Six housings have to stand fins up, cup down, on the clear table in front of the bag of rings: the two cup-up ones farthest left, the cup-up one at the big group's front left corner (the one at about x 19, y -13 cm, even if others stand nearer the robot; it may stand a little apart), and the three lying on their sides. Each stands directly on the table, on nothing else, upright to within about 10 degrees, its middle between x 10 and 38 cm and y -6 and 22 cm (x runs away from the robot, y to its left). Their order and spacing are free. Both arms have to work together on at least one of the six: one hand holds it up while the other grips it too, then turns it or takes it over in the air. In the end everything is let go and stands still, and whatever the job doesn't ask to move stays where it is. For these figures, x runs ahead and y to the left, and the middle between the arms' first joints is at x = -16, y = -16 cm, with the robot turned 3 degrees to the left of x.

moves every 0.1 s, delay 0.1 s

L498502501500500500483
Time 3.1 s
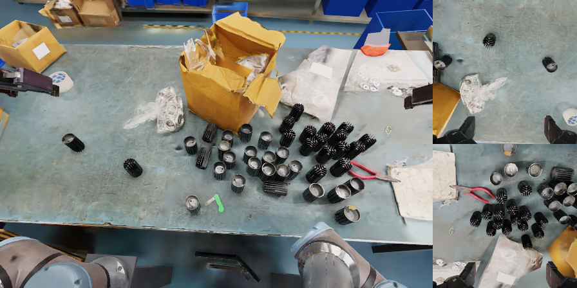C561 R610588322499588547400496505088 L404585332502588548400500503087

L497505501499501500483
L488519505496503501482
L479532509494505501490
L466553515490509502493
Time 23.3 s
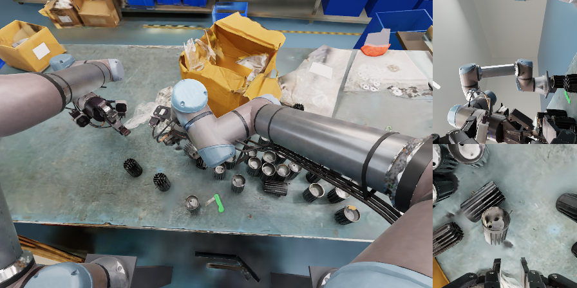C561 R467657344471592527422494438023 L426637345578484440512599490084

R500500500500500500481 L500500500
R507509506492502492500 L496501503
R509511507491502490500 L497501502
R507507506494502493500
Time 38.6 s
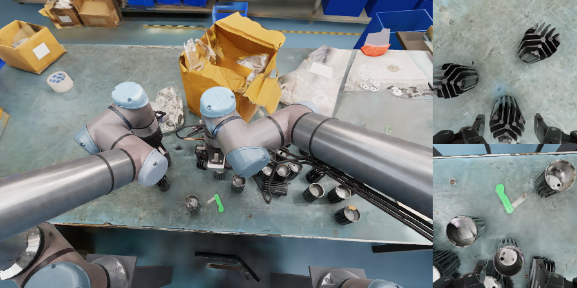C561 R502666323500600500400500509065 L448673337500600499435501576066

R500533500 L499458500
R500524500 L499464500
R500515499500500500460 L499476500
R500508499500500500460 L500485500
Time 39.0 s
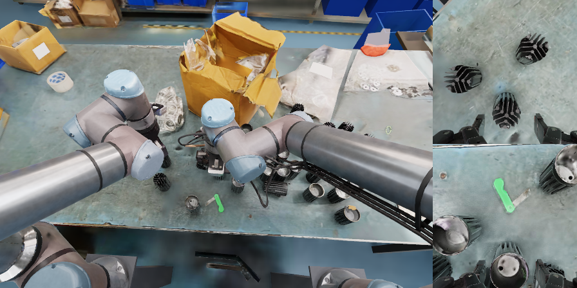C561 R502674323500600500400500509065 L448663337500600499435501576066

R500504500500500500460 L500492500
R500501500 L500496500
R499501500500500500460
R500500500500500500460
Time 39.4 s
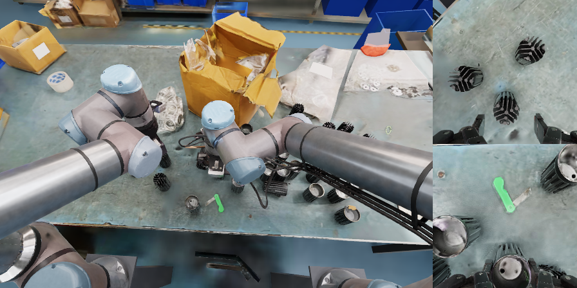C561 R502675323500600500400500509047 L448661337500600499435501576066

R500500500500500500460
R500500500500500500460
hold
R500496500 L499500500499500498518
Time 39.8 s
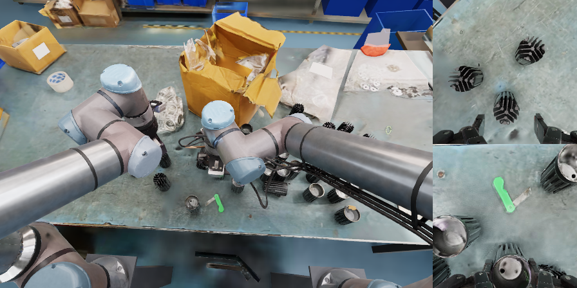C561 R502675323500600500400500509047 L448660337500600499435501576066

R500491500 L499499500498500497518
R498475500501499501490 L496495500492499490518
R495460500503499502490 L494491501486498484518
R482452502512494508490 L490484501476497473507
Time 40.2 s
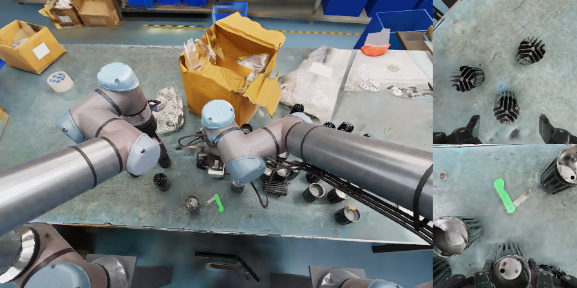C561 R502673323500600500400500509047 L447660337503600497435505576080

R470449502520490513490 L486478501468496464500
R451448503534483521490 L484473502462495457500
R436447503544477528490 L482469503458494452500
R423444503553472533490 L480466504456493449500
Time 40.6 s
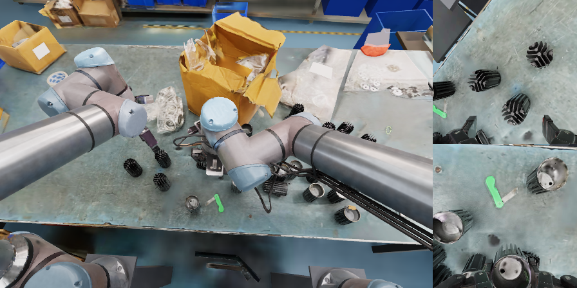C561 R495662324490598515401490501047 L445656337528592472439540568084

R415440502559469537490 L479464506455492448500
R413439500561468538490 L478463507455491447500
R430449498550474531490 L483471507466492459500
R426447497553473533490 L483471508465492460500
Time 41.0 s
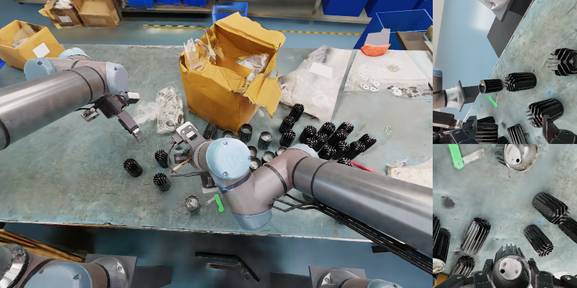C561 R477651326460579547409471471047 L440648337561556444462583541084

R428447495553473532490 L484472508466492461500
R428448495553473532490 L484471506463493459500
R440456494545477527490 L492472501467494463500
R452465494537482522490 L500475497472495468500
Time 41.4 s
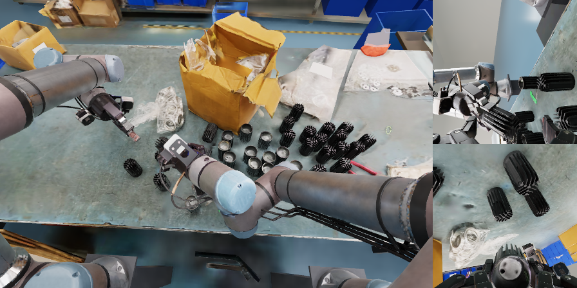C561 R461639327434544562425469442047 L436641338576515437490599512084

R469477495525488515490 L514479489480496478500
R482487496515493509490 L526483481487497486500
R491493498508496505490 L532487477492498492500
R496496499504498502490 L535491474496499496500
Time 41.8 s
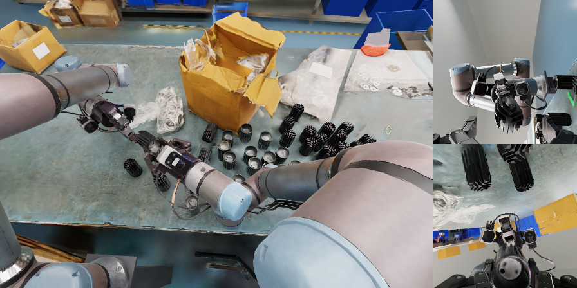C561 R452633326423518561437476426047 L438635336578487439511599493084

R498498500 L529493478
L522495483
L513497489499501500460
L507498494500501500460
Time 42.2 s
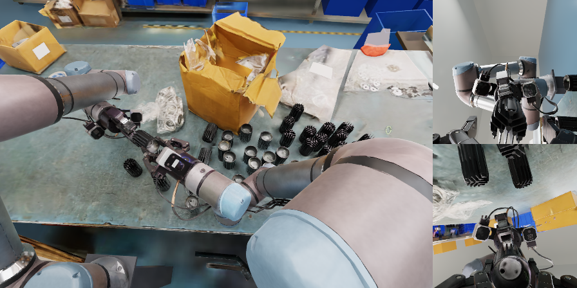C561 R450632326421515560438478425047 L445634331579484440513599490084

L503499497500501500460
L501500499
L500500499500500500460
L500500499500500500460
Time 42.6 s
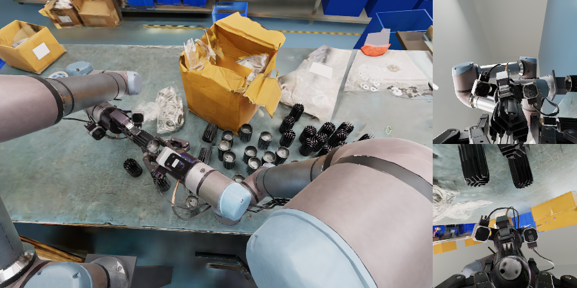C561 R451632326421515560438478425048 L446633330578484440513599490052

L500500499499500500460
L500500499499500500460
L500500499499501500460
R501501499500500500518
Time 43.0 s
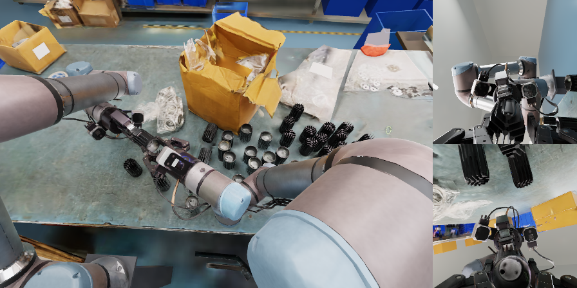C561 R451632326421515560438478425048 L446633330579484440513599491048

R501501499500500500518
R501501499500500500518
R501501499500500500518
R507499494500500500515 L501502501502500504490
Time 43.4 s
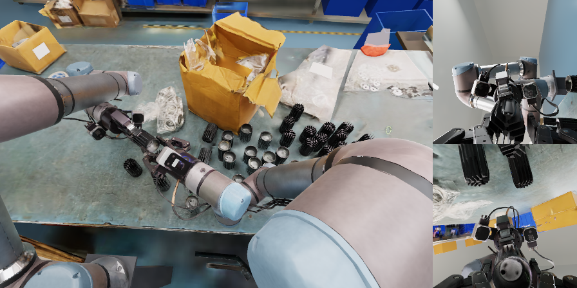C561 R451632326421516560438478425058 L446633330578483440513599490048

R513497490 L502504504504499507490
R527496482499501500500 L504512511510497519490
R539495475498502499500 L507518517516495530490
R553503475492506496500 L509525524521493541490
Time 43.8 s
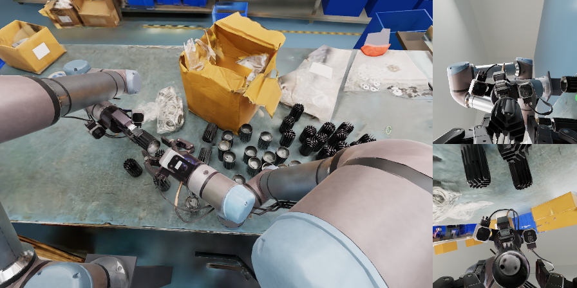C561 R454632324422516560438477425066 L446635330579491439506600493048

R544504480493505496500 L508521524520492538490
R551512484488508493500 L509524529523491544490
R538511490490507494500 L508517525519492536490
R554521491483512490500 L509522530524491544490
